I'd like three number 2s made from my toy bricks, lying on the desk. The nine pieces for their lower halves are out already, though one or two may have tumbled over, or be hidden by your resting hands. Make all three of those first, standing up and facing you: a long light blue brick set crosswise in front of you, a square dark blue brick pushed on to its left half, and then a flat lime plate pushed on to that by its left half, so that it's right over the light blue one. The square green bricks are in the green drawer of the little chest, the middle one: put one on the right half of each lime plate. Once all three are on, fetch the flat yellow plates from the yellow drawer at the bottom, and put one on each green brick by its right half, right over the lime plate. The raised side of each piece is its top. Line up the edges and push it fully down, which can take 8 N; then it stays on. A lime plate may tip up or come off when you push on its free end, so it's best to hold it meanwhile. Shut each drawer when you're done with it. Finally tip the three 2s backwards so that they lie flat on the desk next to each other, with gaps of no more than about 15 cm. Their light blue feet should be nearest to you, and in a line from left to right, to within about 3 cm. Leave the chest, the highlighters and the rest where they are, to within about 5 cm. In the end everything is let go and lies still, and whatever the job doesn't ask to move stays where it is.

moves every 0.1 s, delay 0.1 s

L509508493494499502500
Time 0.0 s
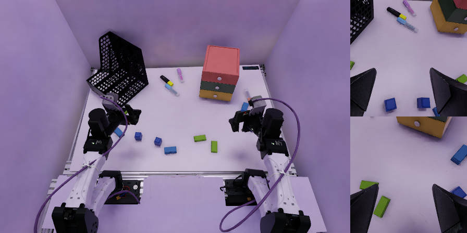C558 R568693366466540585594513531083 L448683375539520590590471468083

L519517487488498505500
L527524481483496507500
L527524478481493509500
L512513486486490507500
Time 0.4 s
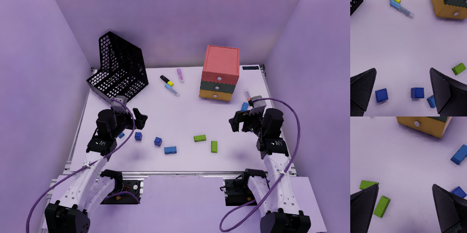C558 R568693366466540585594513531083 L456690370542533585590471467083

L509512489485487508500
L509515489484486508500
L509510491487488507500
L514512487486489507500
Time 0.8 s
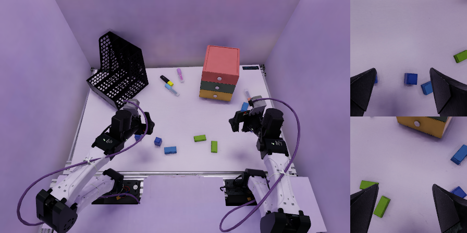C558 R568693366466540585594513531083 L463698364534551579594475475083

L513513486485487507500
L511508490488488506500
L516511487487489506500
L515514486486488507500
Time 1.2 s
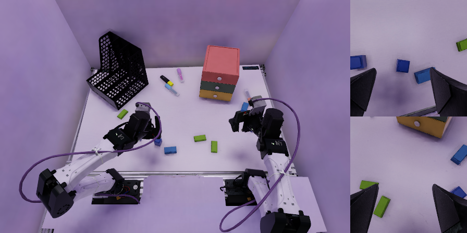C558 R568693366466540585594513531083 L470704358526566571596480483083

L514509489488489506500
L519512486486490507500
L518513485485489507500
L515509488488490506500
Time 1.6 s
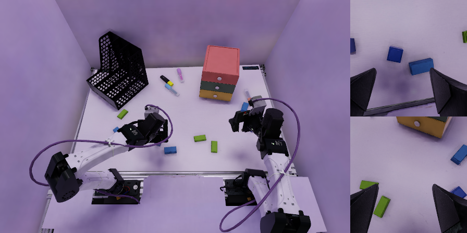C558 R568693366466540585594513531083 L476710353517578560599485492083

L518512485487491506500
L515512485488491507500
L517510486488492506500
L516510487489493506500
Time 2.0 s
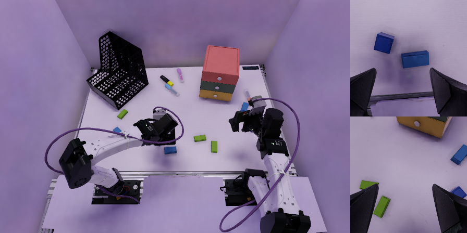C558 R568693366466540585594513531083 L482716349507587549600492499083

L511507487490494505500
L510504488491495503500
L510502489492496503500
L508501491494497502500
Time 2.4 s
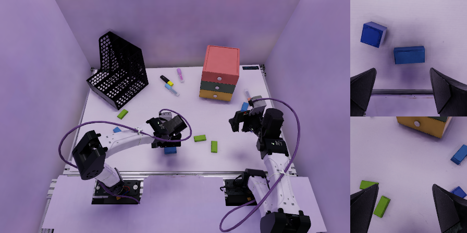C558 R568693366466540585594513531083 L486720346501591541600497505083

L507502493495498502500
L505502493495498502500
L505503495495498502500
L506503495495498502500
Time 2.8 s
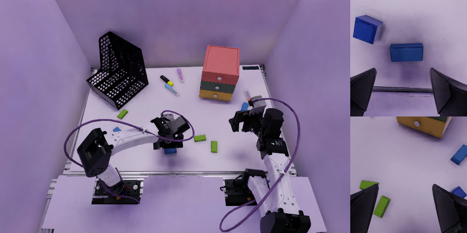C558 R568693366466540585594513531083 L487722344498593537600499507083

L505501496497499501500
L504498496
L503495497
L503495498
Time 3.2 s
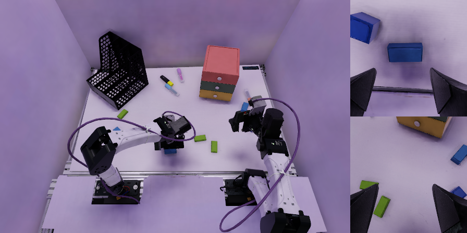C558 R568693366466540585594513531083 L488724344497594534600500507083

L502495498
L502495498
L502495498
L501497499
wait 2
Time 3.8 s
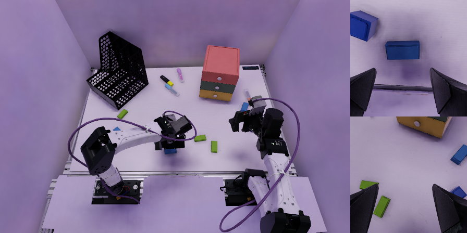C558 R568693366466540585594513531083 L489723343498594534600500508083

hold
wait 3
L500508503500499500500
L500516505
L501517505500498500500
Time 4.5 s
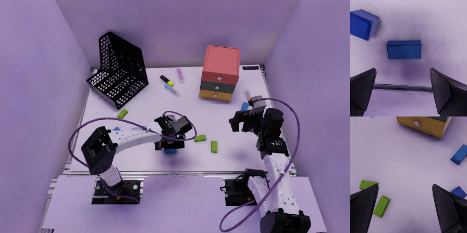C558 R568693366466540585594513531083 L489723343496594533600501508083

L501519504
L498521503
L496518502
L496518502
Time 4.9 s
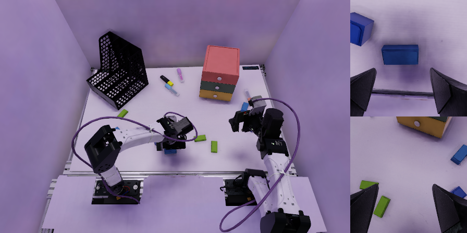C558 R568693366466540585594513531083 L490727344496594533600501508083

L496516503
L496516503
L495517503
L495515503
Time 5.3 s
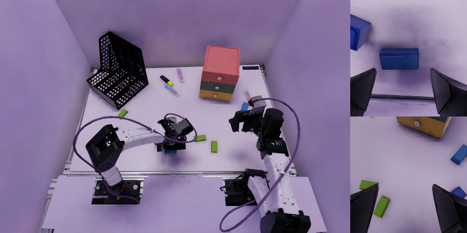C558 R568693366466540585594513531083 L490730344497594534600501508083

L495515503
L495515502
L495514502
L494512501
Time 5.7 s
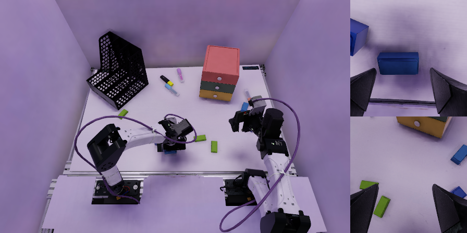C558 R568693366466540585594513531083 L490732345497594534600500509083

L494509501
L494508501
L494508500
L493508500
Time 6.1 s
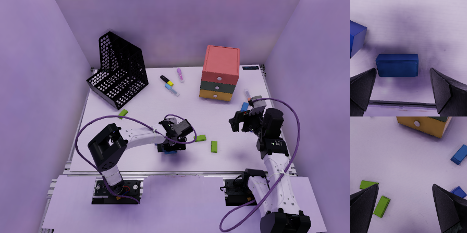C558 R568693366466540585594513531083 L490733345497594534600500509083

L494506500
L497503500
hold
hold
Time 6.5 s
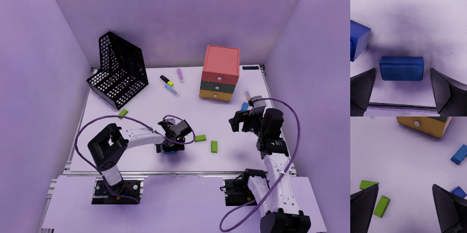C558 R568693366466540585594513531083 L489735345496594533599501510083

hold
hold
hold
L499500499500501500466
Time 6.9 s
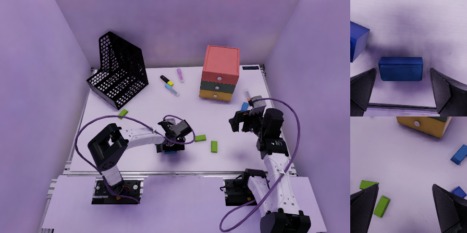C558 R568693366466540585594513531083 L489735345496594534600500510083

L499500499500500500466
L500500499500500500474
L500499500500500500488
L500499500500500500488
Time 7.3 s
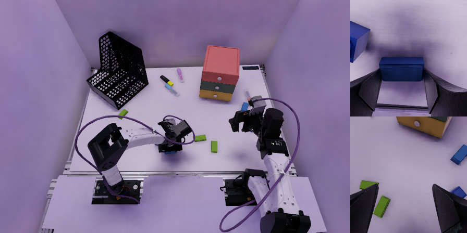C558 R568693366466540585594513531083 L489735345496594533600501509062

L500499500500500500488
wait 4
L501485498
L501472497
L511469509500501500490
L522468523
L530473533502502497490
L529487537
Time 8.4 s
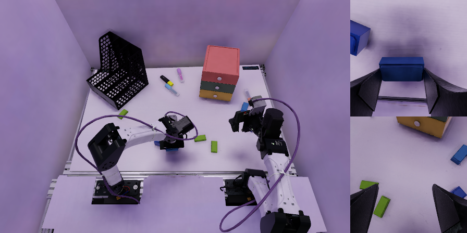C558 R568693366466540585594513531083 L493728348497594534600500508062

L524499536498503503490
L525501537498503503490
L519498527499503501490
L520496528
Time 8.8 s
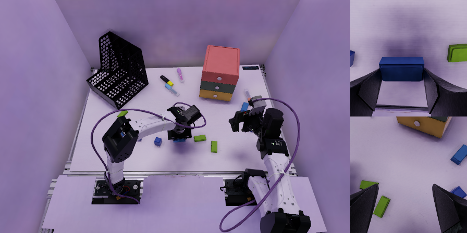C558 R568693366466540585594513531083 L501728359497594534600501507062

L521495529500503500490
L527495536
L527500537
L521502532499502501490
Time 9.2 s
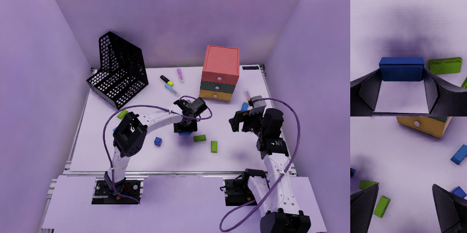C558 R568693366466540585594513531083 L509727368499594534600500504062

L517502527498502502490
L510501518
L506505511
L502509506499501501490
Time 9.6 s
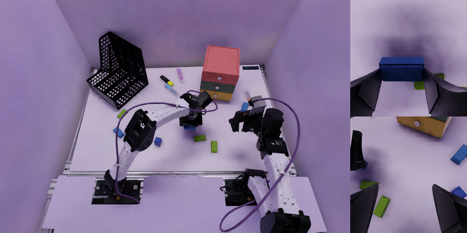C558 R568693366466540585594513531083 L515729376499594534600500503062

L503510506
L504511508
L505508509
L505508509
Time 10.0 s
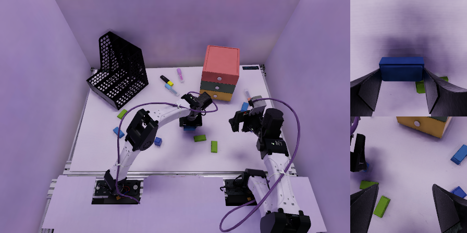C558 R568693366466540585594513531083 L514731376497595532600503502062

L505508509
L505510508
L504512507
L502512506
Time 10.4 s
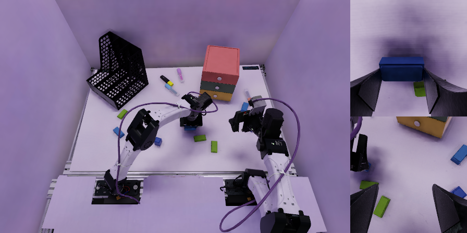C558 R568693366466540585594513531083 L515732377498594533600501502062

L501511504
L500509504
L500507504
L500507504
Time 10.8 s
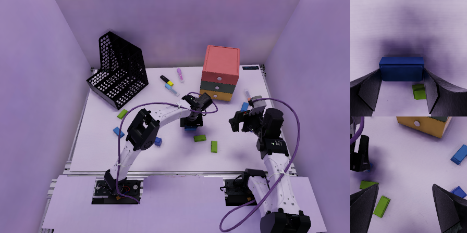C558 R568693366466540585594513531083 L516734378498594533600501502062

L500507504
L500506503
L500505502
hold
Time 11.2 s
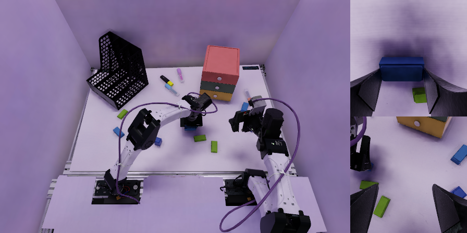C558 R568693366466540585594513531083 L516735378498594533600501502062

hold
hold
hold
hold
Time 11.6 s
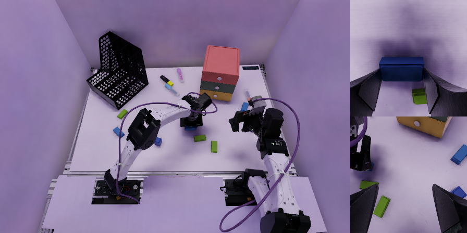C558 R568693366466540585594513531083 L516735379499594533600501502062

L499500499500501500514
L499500499500501500514
L499500499500501500512
L501497501
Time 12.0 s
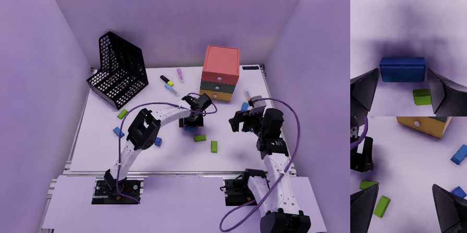C558 R568693366466540585594513531083 L515736378498594533600501502073

L502496501
L502496501
L502496501
L501491501
L501485501
L502478501
L502471501
L498462500501501499500
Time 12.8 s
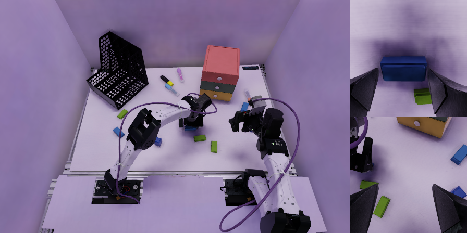C558 R568693366466540585594513531083 L515735378498595533600502501074

L493459496500502500500
L479464487500505500500
L468466482501508499500
L462467479502509498500
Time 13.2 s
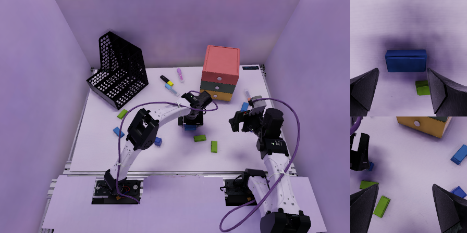C558 R568693366466540585594513531083 L513731376497595531600504498074

L462470481503510496500
L467477484504510495500
L467485483503511496500
L466488482503512497485
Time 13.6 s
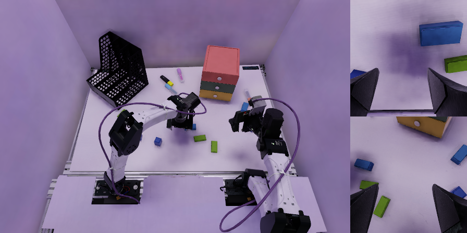C558 R568693366466540585594513531083 L499725369499595530599504490074

L467487482504512496485
L470487484504511496488
L472486485504511496500
L476488488504510496500
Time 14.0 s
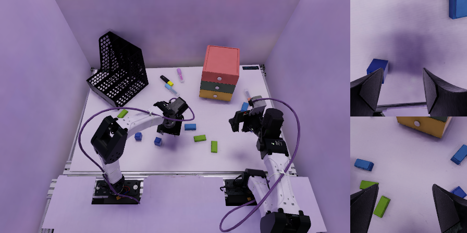C558 R568693366466540585594513531083 L487724362503595530598503480060

L477491488503509497500
L486492492502507497500
L489493494502506497500
L491494495502505497500
